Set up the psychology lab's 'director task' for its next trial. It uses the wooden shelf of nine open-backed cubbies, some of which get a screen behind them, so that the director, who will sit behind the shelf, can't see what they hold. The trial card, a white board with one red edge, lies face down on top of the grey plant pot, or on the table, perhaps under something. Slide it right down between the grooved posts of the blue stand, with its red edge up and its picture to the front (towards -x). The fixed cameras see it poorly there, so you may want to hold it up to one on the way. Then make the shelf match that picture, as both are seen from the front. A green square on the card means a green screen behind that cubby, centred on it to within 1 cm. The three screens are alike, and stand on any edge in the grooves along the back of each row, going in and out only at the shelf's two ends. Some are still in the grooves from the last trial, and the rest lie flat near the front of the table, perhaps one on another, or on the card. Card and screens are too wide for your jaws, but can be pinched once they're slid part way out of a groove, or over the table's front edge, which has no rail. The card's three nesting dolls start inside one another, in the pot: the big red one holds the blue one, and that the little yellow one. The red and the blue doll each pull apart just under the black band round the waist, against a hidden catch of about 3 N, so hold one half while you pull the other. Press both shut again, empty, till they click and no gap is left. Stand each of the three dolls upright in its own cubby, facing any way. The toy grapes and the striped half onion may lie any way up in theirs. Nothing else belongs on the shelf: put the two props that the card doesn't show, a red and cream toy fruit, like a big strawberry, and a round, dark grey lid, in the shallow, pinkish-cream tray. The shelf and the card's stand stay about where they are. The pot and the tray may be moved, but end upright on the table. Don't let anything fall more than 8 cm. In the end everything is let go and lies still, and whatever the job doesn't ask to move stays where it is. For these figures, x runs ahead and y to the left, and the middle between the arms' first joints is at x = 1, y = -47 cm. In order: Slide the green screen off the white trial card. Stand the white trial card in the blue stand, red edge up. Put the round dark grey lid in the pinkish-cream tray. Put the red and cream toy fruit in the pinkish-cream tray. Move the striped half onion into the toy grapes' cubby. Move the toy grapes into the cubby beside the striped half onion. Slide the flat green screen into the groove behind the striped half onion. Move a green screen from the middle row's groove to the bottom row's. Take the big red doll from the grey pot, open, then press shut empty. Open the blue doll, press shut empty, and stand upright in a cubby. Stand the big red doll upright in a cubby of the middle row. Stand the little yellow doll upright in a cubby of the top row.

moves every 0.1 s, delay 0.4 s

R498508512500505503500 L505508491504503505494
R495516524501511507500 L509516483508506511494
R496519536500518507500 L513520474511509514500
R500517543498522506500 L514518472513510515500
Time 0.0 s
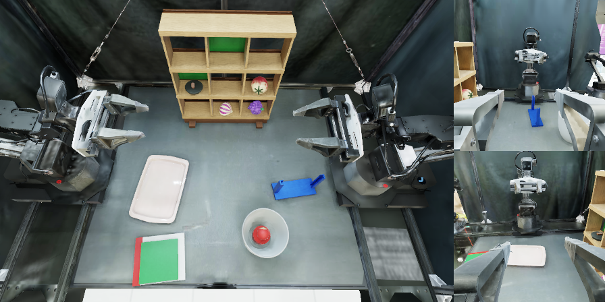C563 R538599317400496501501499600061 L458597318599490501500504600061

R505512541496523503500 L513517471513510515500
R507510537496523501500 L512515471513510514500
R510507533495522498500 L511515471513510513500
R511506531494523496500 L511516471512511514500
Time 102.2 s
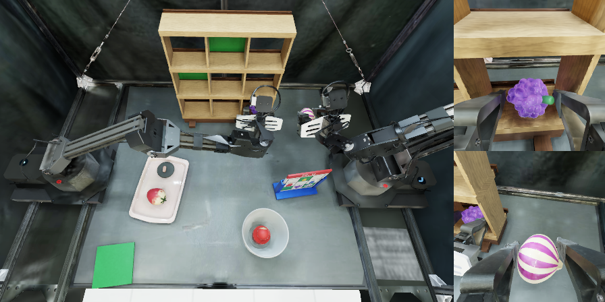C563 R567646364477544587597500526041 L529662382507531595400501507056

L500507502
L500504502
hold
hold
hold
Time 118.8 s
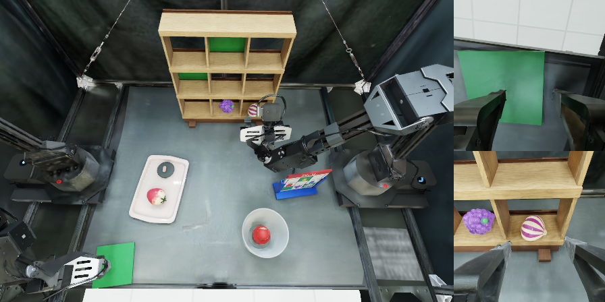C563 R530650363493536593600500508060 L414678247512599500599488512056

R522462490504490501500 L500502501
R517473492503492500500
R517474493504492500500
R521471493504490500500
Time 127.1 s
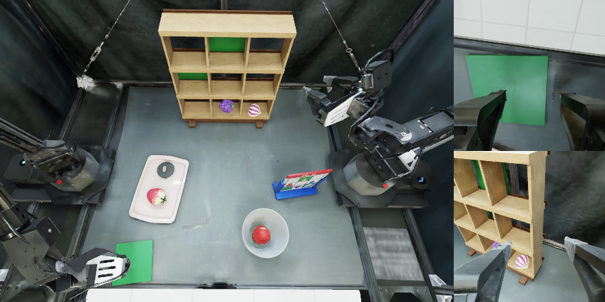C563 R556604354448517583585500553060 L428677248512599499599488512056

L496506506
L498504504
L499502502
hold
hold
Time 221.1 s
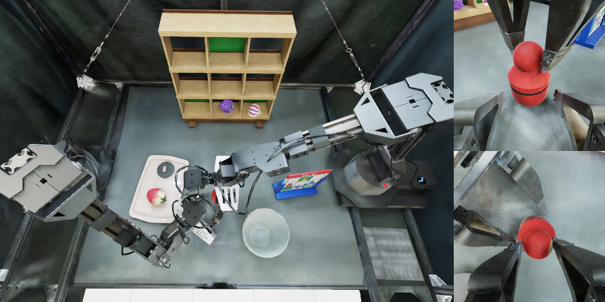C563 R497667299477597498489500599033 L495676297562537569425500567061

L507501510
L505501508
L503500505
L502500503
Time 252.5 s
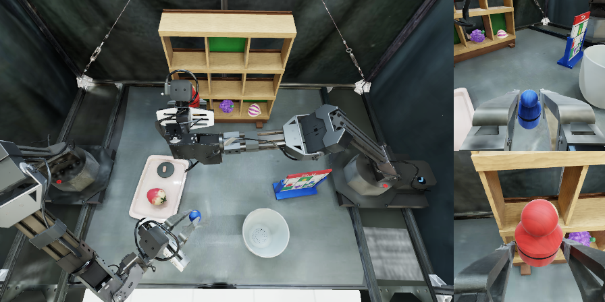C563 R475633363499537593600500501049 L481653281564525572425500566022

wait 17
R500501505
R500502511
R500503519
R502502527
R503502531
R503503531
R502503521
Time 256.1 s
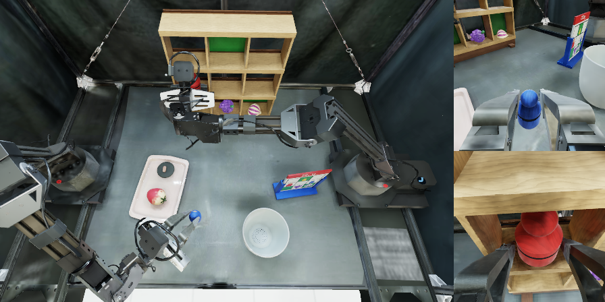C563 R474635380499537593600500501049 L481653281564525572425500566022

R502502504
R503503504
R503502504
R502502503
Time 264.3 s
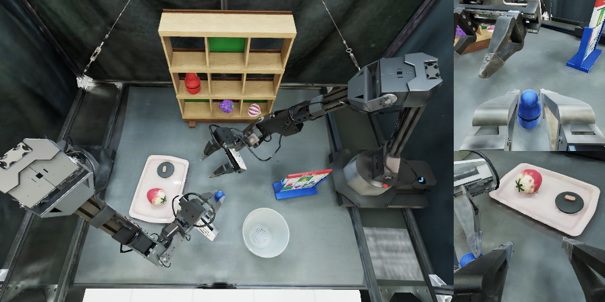C563 R486663317423548458452501588055 L498666299564525572425500567022

R520514490497492501500
R519514491497493501500
R516512494497495501500
R513511495497496500500
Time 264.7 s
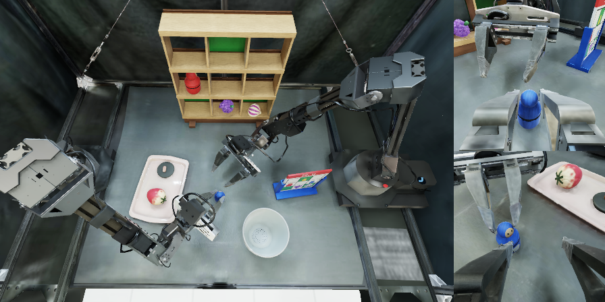C563 R495667311431542441435499576055 L498666299564525572425500567022

R508511498
R505513500498501498500
R503514501498502498500
R502514502498502498500
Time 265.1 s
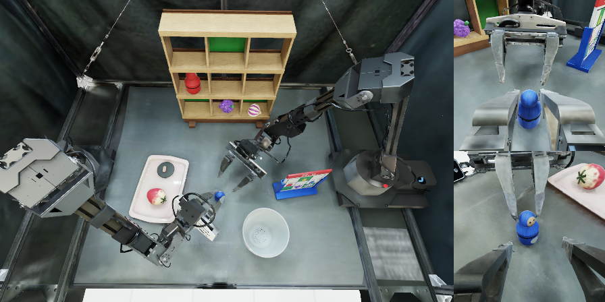C563 R501670306437538432426497567055 L498666299564525572425500567022

R501513502498503498500
R501512503498503498500
R500509503498503499500
R500507503499503499500
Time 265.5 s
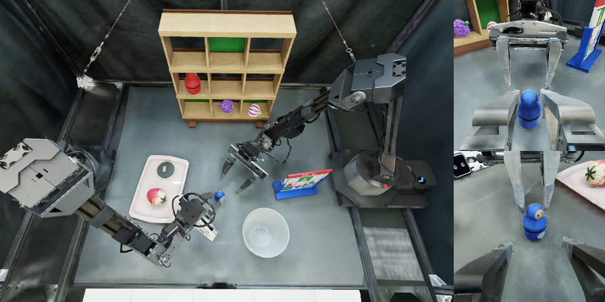C563 R503673305439538430424498565055 L498666299564525572425500567022

R500504503499503499500
R500504503499503499500
R499503504499503499500
R500504504498503498500
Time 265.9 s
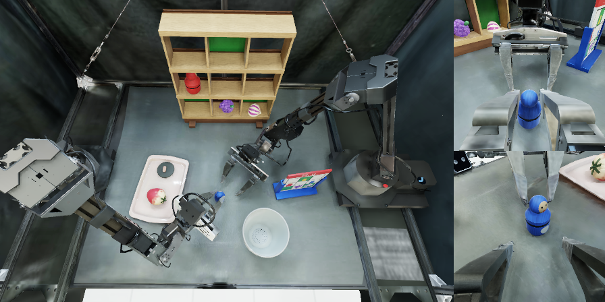C563 R504675305440538430424498564055 L498666299564525572425500567022

R500504503499503498500
R501502502
hold
hold
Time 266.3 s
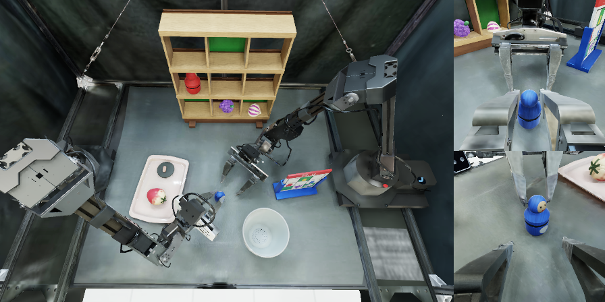C563 R504675305439538430424498565055 L498666299564525572425500567022

hold
R498503496
R495504492
R491504487
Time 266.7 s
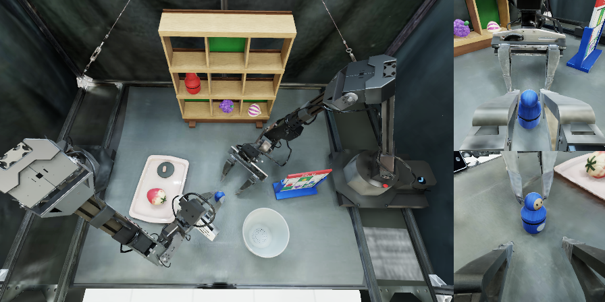C563 R503676306438538431425499566055 L498666299564525572425500566022

R489503482
R486501482
R487500484
R487498488
R491497491
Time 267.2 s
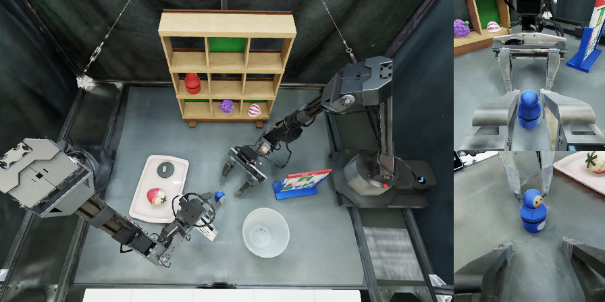C563 R502678305438538432427501568055 L498666299564525572425500566022

R492498492
R491498491
R491499489
R491498489
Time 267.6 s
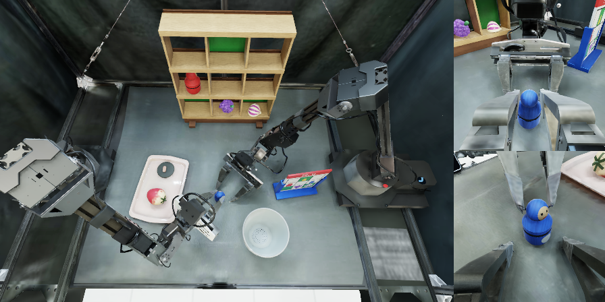C563 R499679301438539432426501568055 L498666299564525572425500566022

R493499490
R495499492
R496498494
R496498495500498501460
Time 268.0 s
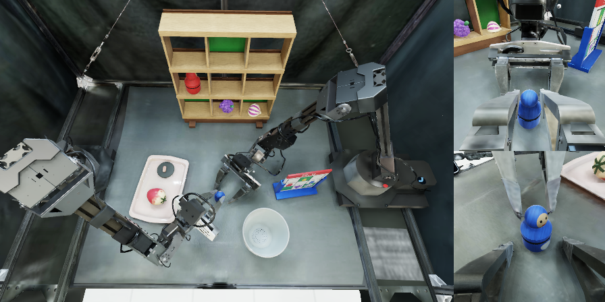C563 R497679299438538432427501568055 L498666299564525572425500566022

R497499495500498501460
R498499496500499501460
R498499497501499501468
R499498497500499501468
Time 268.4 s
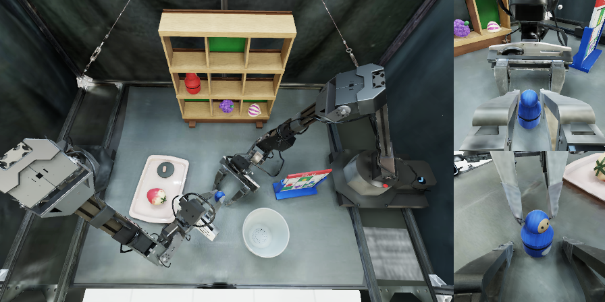C563 R496679298438538432426501568048 L498666299564525572425500566022

R499499498500499501468
R499499498
R499499498
R499499498
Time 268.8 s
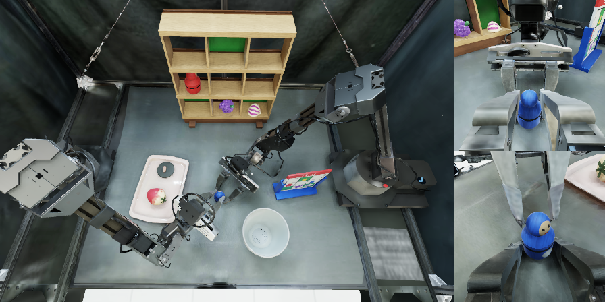C563 R496679298438538431426500567033 L498666299564525572425500566022

hold
R499499498
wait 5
L500496501
L501492502
L501488501
L501483501
L500473502
L500464501
L491464492500499497490
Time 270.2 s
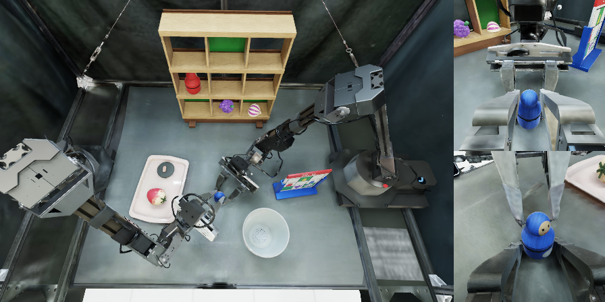C563 R496679297438538431425500567033 L498666299564526572426499567022

R500500504 L479474481
R500499506 L480485480
R500500506500502500516 L479489476
R500499504500501500516 L479490479
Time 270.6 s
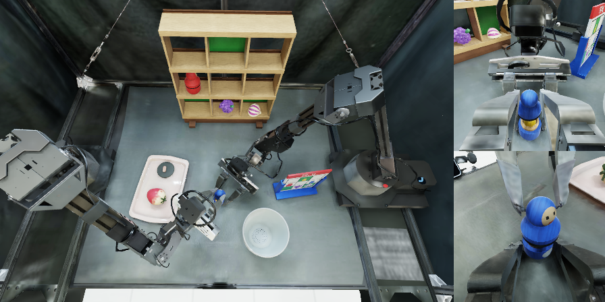C563 R496679296439537430425500566033 L498661299564526572426499567022

R501499504500501500514 L480490481
R501493503498501501500 L486493485
R501487502497500503500 L492494492
R502485501496500504500 L495496497
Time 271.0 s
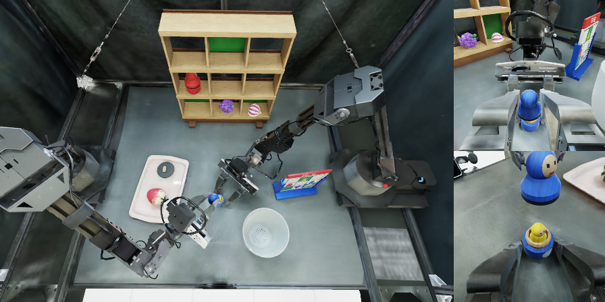C563 R496679296439537430425500566040 L493655293564525573425500566022

R502487500497500503500 L495496497
R501488500497500503500 L496495497
R501487500497500503500 L496495497
R501486500497500503500 L497497498
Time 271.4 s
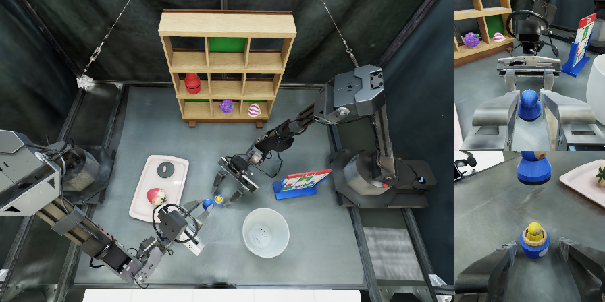C563 R495677297438535430425500566047 L490654290564525573425500566022

R501486500497500503500 L497499498
R501486499497500503500 L498500499
R501488500497501503500
R501491500
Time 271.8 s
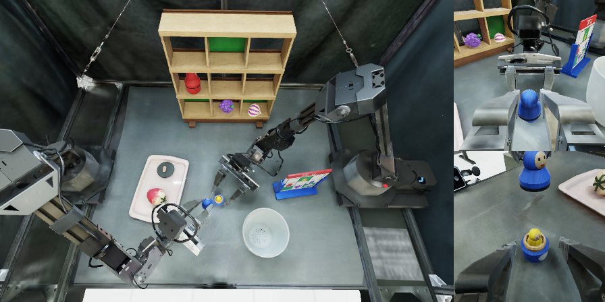C563 R496674297437531429425500566047 L489653289564525573425500566022

R501494500
R500494500
R501495500
R501497500
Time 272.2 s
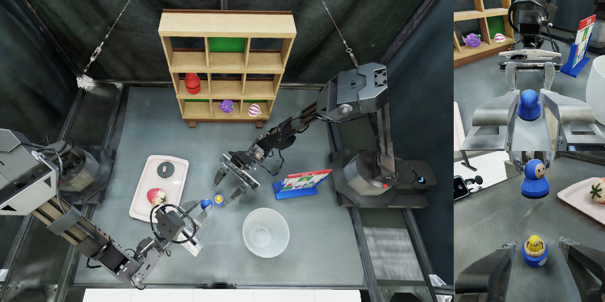C563 R496671297436527428425500566047 L489653289564525573425500566022

R500498500
R499498500
hold
hold
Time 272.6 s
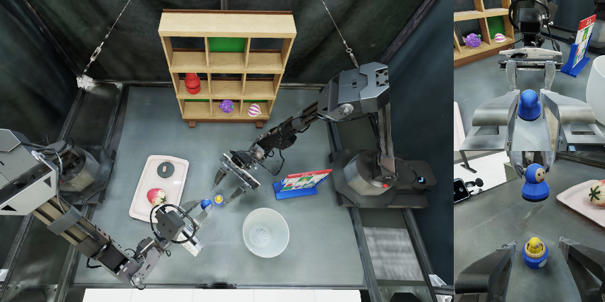C563 R496671297436526428425500567047 L489653289564525573425500566022

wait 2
R500500498
R499500496
R499501494
R498500493
R499501492501499500495
R500501493501499500495
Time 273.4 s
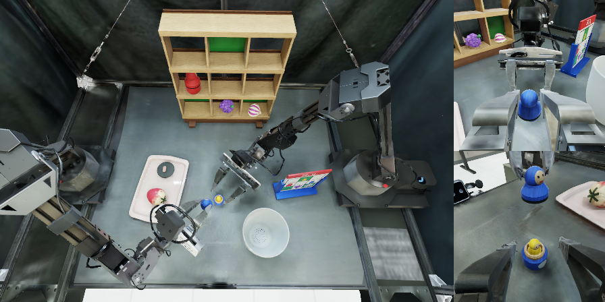C563 R496670297435526428426500567047 L489653289564525573425500566022

R500501496501499500490
R500500497500499499490
R500501496500499499490
R500501497500499499490
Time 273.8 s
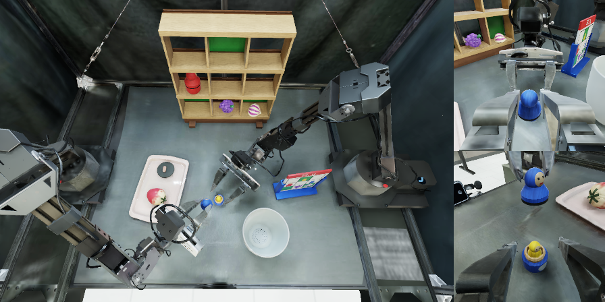C563 R495670296435526429426500567045 L489653289564525573425500566022

R500500497500499500490
R500501498500499500490
R500501498500500500490
R500500499500500500490
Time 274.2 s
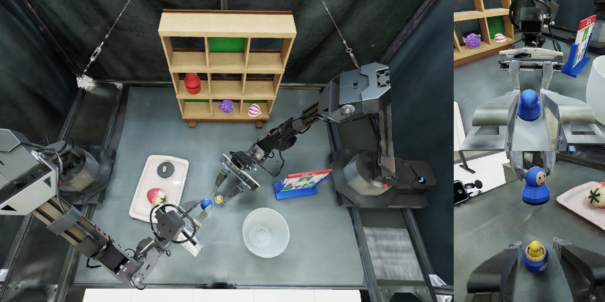C563 R495670296435526429426500567032 L489653289564525573425500566022

R499500500500500500491
R499500500500500500493
R499499501500500500494
R500500500500500500495
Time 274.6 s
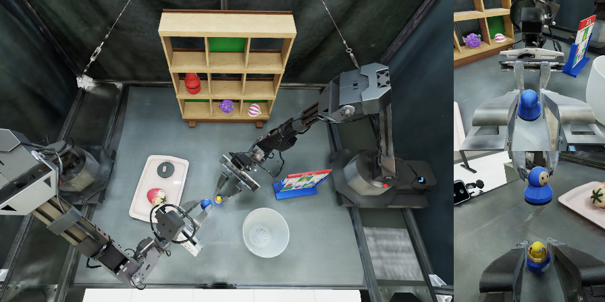C563 R495670295436526428425500567018 L489653289564525573425500566022

R500501500500500500495
R500500500500500500505
hold
hold
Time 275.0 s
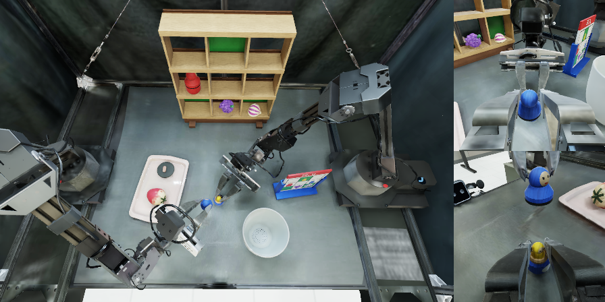C563 R495670295436526428425500567013 L489653289564525573425500566022

hold
hold
hold
hold
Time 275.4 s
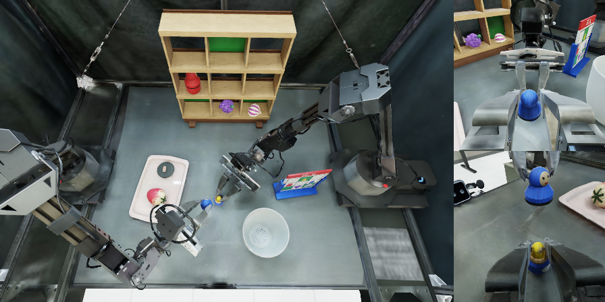C563 R495670295436526428425500567013 L489653289564525573425500566022

R500493500
R500486501
R500480500
R500478500
R504480502
R507480504
R516484514
R524487526
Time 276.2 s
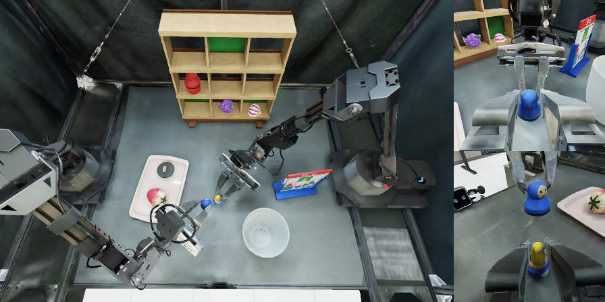C563 R495666295436526428426500567013 L489653289564525573425500566022

R519493524
R518493523 L509505507
R520494520 L517510513
R516495516 L515510514
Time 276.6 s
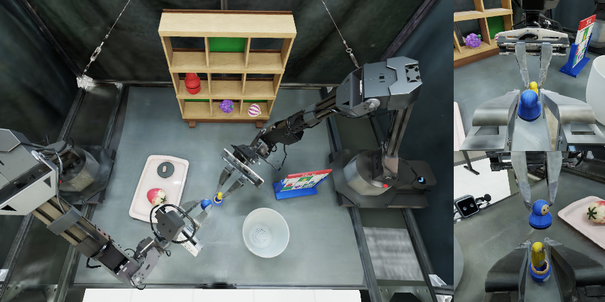C563 R498659297437526427424499565013 L489653289564525573425500566022

R510498511 L515513516
R506500504 L515512513
R504501502 L515513512
R503501502 L514510511
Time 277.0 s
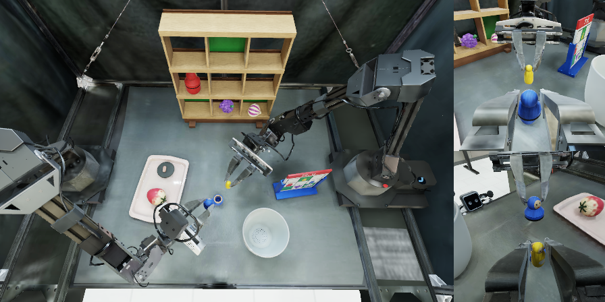C563 R503656304436526428425499566013 L491654291565525572426499567022

R503500502 L511507507
R502501503 L508508504
L506508502
L505509502
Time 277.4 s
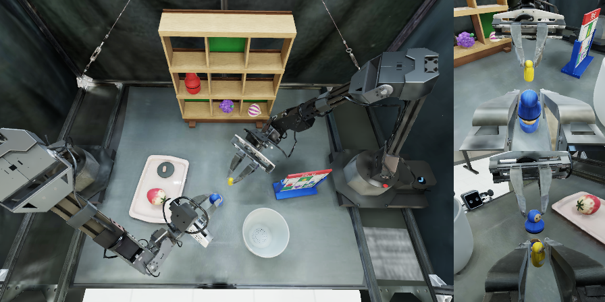C563 R505656306436526428425499566013 L495657295565525572426498567022

L505510502
L504511503
L505509503
L505506503
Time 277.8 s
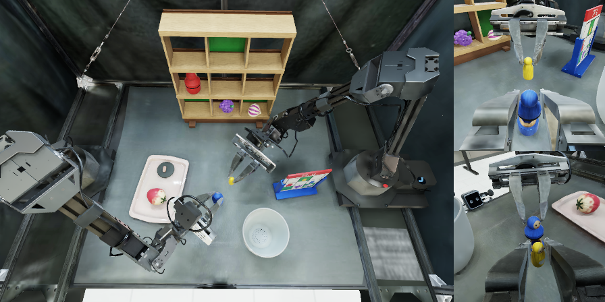C563 R505656306436526428425500566013 L497659296565525572426498567022

L504504503
L504502502
L504502502
L504502502
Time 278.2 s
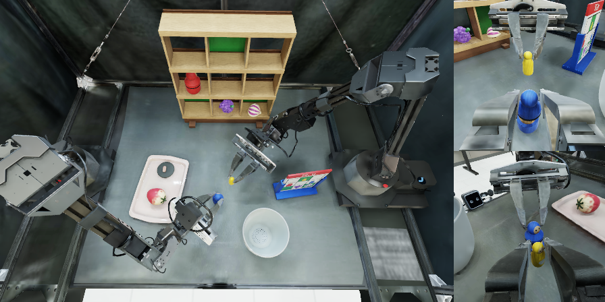C563 R505656306436526428425500566013 L497662296565525572426498567022

L504502502
L502501502
hold
hold
hold
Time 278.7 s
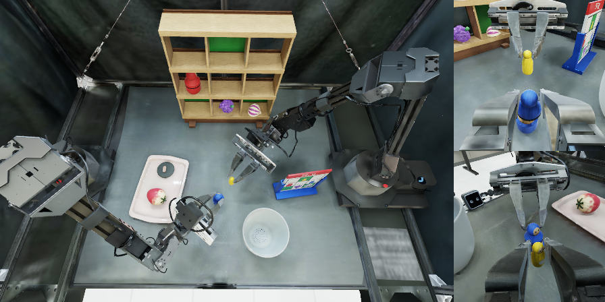C563 R505656306436526428425500566013 L497663296565525572426499567022

hold
L499500500499500499490
L498501502499499500490
L498500502
L498500501
L498502500
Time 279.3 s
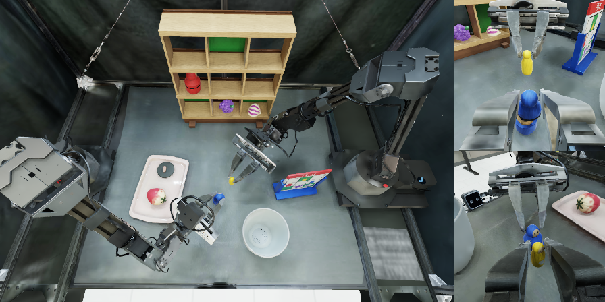C563 R505656306436526428425500566013 L498663296564525572425500567022

L498503501
L498506502501500502490
L498507502
L497508501501500502490
